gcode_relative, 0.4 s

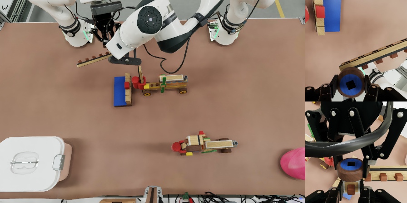R 325 -178 331, 59 14 -79, 54 -80 26, 31. L 348 -158 345, -38 -50 -78, 20 -87 46, 52. Camera 830 28 933, -35 -2 -94, 0 100 -2

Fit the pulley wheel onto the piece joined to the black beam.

T1 G91 G1 X-2.6 Y-10.2 Z-15.6 A-0.7 B1.2 C-0.5 S0.2
T2 G91 G1 X20.8 Y9.9 Z24.1 A-1.1 B-1.0 C1.3 S11.3
